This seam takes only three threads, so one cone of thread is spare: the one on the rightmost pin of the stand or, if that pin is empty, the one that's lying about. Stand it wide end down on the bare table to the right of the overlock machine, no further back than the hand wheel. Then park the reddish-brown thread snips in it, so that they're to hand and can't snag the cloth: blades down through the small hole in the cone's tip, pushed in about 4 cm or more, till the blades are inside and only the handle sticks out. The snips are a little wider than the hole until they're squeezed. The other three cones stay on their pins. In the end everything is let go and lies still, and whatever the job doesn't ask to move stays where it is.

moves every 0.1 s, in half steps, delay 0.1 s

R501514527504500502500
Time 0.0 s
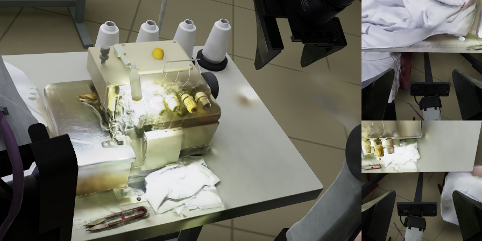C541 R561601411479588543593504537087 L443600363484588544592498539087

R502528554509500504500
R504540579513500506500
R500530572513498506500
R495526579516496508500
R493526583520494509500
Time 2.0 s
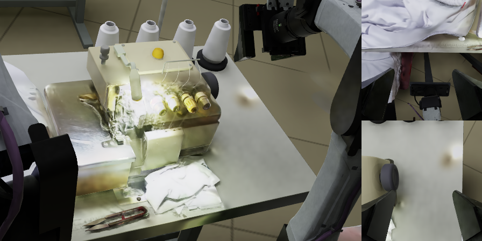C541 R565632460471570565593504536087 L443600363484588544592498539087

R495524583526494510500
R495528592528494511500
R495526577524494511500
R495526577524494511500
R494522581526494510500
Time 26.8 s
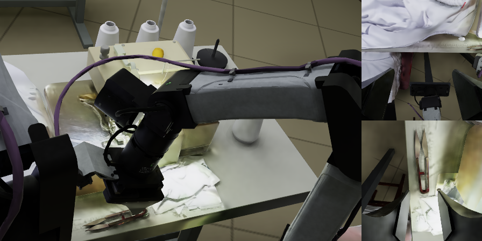C541 R511664380472596491459496591042 L443600363484588544592498539087

R501524522510504493500
R502522519509504495500
R502514514506504496500
R503508508
R505506503
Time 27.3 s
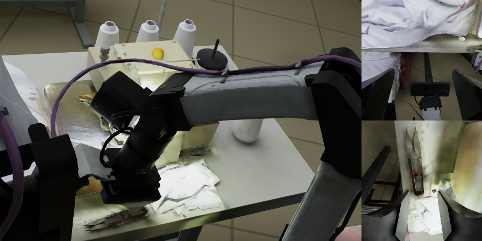C541 R510667383474596496460493591042 L443600363484588544592498539087

R505504498
R506504496
R503502497
hold
hold
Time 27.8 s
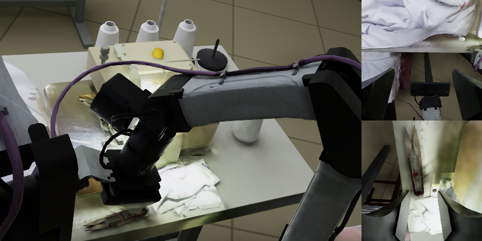C541 R511667383475597496461493592042 L443600363484588544592498539087

hold
R498504495
R498508490
R499510488
R497514488
R494516489
R493514490
R495516491502498501500
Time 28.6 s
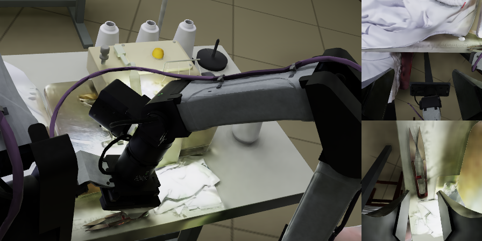C541 R511670381476597496461494592042 L443600363484588544592498539087

R494516493
R495516496
R494516499
R494516499
R496516500
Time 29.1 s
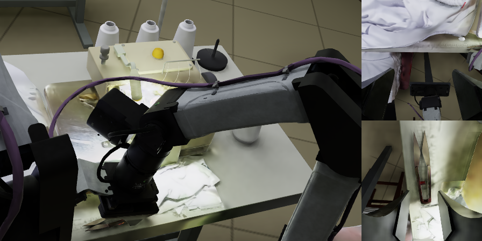C541 R511673380476597496461494592042 L443600363484588544592498539087

R496516500
R496518500
R496516500
R496518500
R496518500
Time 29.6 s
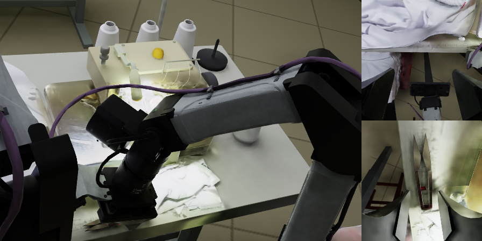C541 R511675380476597496461494592042 L443600363484588544592498539087

R500500500500500500500
hold
R500498500
R500496500
R500494500
R500492500
R500492500
R500492500
R500492500500500500460
R500492500500500500460
R500490500500500500475
R497490501502500501483
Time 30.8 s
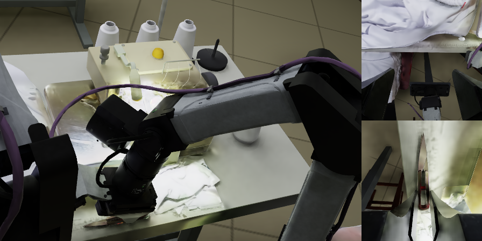C541 R511675380476597496461494592017 L443600363484588544592498539087

R497492501502500501483
R497492501502500501483
R497466501
R497440501
R496410500
R498394499
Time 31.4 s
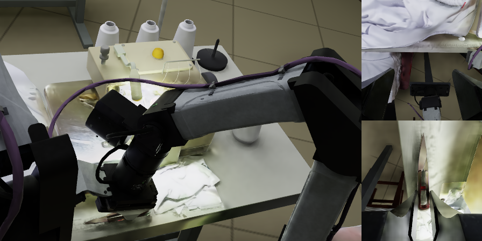C541 R510671381476597496461494592017 L443600363484588544592498539087

R506424496
R515462491
R518494489496498494490
R515500491496498494490
R507498494
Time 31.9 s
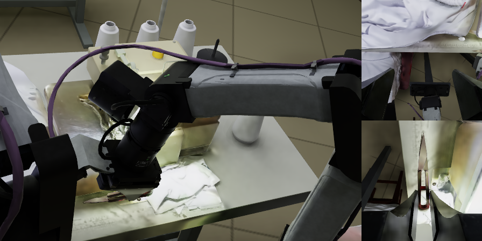C541 R510660381475597497462493592017 L443600363484588544592498539087

R503498497
hold
R496498500
R496498500
R496498500
R496498500
R495496502
R496498500
R496498500
R496498500
R496498500
R496498500
R496498500
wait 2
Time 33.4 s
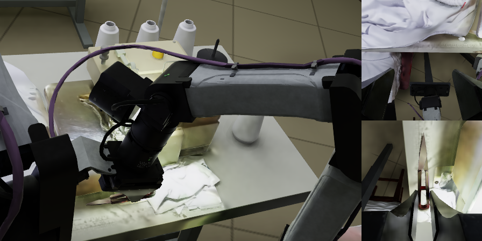C541 R511660380476597496461494592017 L443600363484588544592498539087

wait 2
R512486497491514505490
R528470497484528510490
R540458494476540513490
R554456492471548511490
R561464482465548508490
R562472476463548505490
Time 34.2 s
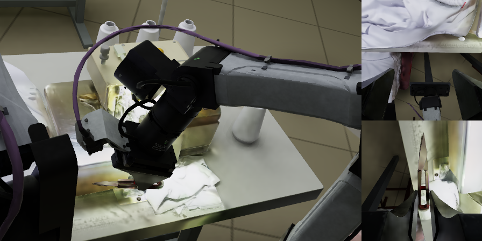C541 R514652382464593494477497597017 L443600363484588544592498539087

R561474473460548506490
R562478471458548505490
R559480472456548504490
R557482471456548504490
R555484472454548503490
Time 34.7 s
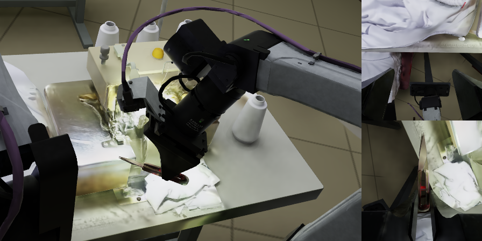C541 R523643381453588491505513599017 L443600363484588544592498539087

R550484472455546506490
R547486475454546505490
R543486478454546505490
R540488479453546507490
R537484482455546508490
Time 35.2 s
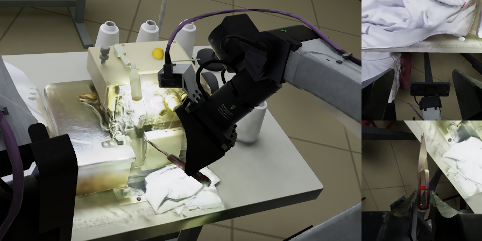C541 R532639381445583489532533589017 L443600363484588544592498539087

R534482483456546509490
R532480484454544510490
R530480487454544510490
R527480490454544510490
R525480494453544511490
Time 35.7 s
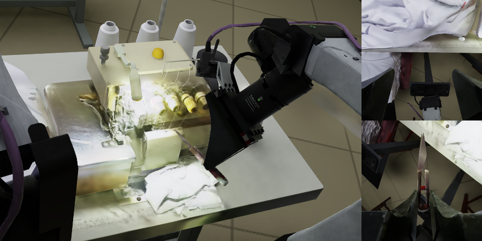C541 R539635382437577491552551568017 L443600363484588544592498539087

R525482494450544512490
R523484497450544512490
R521484497449544514490
R520482500449544514490
R519480502449544516490
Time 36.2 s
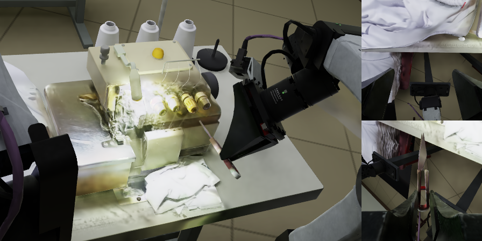C541 R545632384430572495564565541017 L443600363484588544592498539087

R517480506449544516490
R516480508448544518490
R517478510448546518490
R516478514447546520490
R513476519446546521490
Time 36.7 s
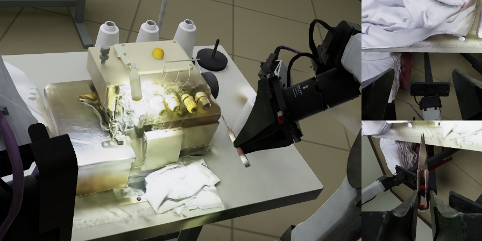C541 R550630389425566501566574509017 L443600363484588544592498539087

R511476523445544523490
R509476528444544525490
R509476533444546525490
R507474536444546527490
R508474541444546527490
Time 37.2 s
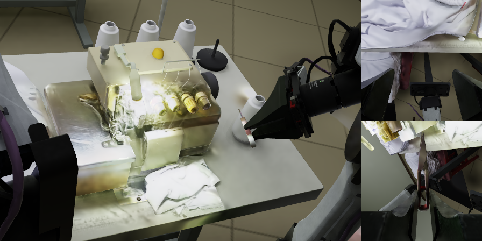C541 R554626396421560508558579477017 L443600363484588544592498539087

R508474545445546530490
R507474547444546531490
R509476553444546531490
R509476557444546531490
R511478562446544532490
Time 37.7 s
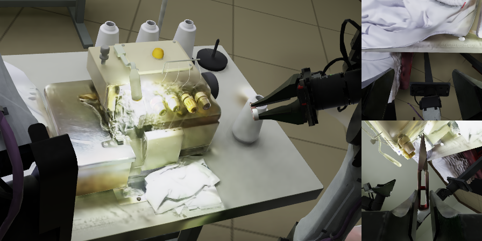C541 R556622405417554515539575447017 L443600363484588544592498539087

R514480566446544532490
R518482570447544533490
R519484573447544533490
R521484574449544534490
R523486574449544534490
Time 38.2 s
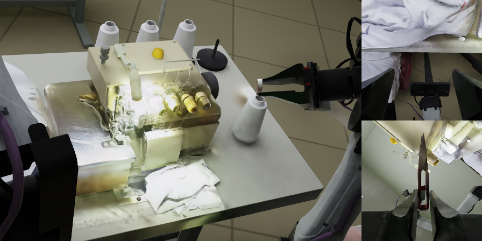C541 R558618417415547522514562423017 L443600363484588544592498539087

R527488576449544534490
R529490580448542536490
R531492580448542536490
R532494579448540538490
R535498578448540538490
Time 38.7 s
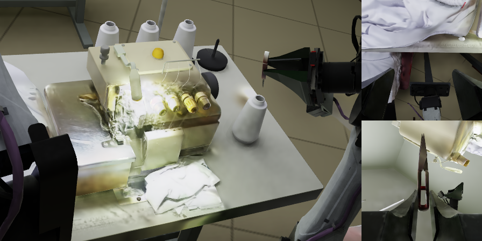C541 R562615430415542532487542410017 L443600363484588544592498539087

R537502578449538538490
R538510579449538538490
R538516575452534537490
R532516559462528531490
R526528543470520526490
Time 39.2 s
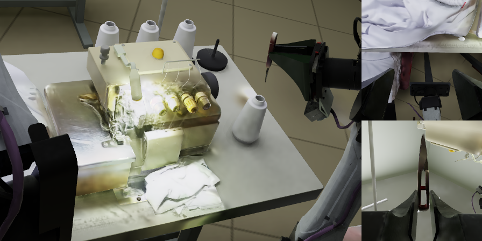C541 R566614442416538539464515408017 L443600363484588544592498539087

R522534530477514520490
R519544522481510518490
R515550516481508518490
R513550510484508517490
R514548508484508517490
